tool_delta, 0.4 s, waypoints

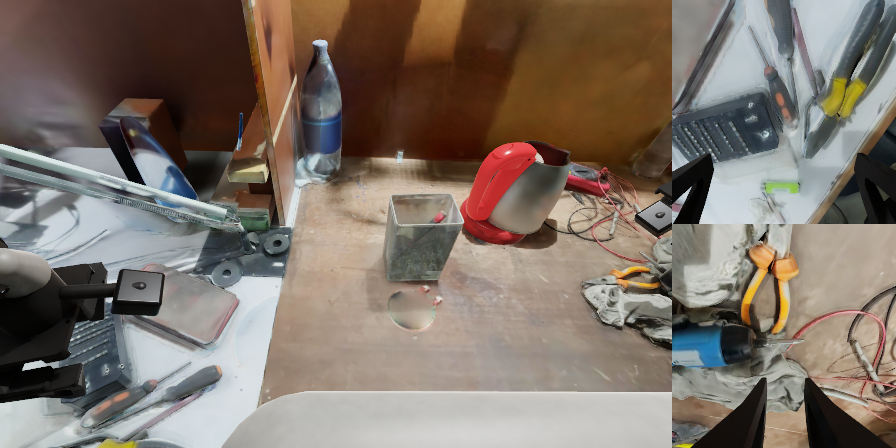R 601 438 399, 16 98 6, -32 -1 95, 24. L -288 376 161, -5 100 -1, 25 0 -97, 89. Base. Camera 557, 0 72 70, 100 0 0

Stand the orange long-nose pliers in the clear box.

R514494573501501499501 L500500500500500500501
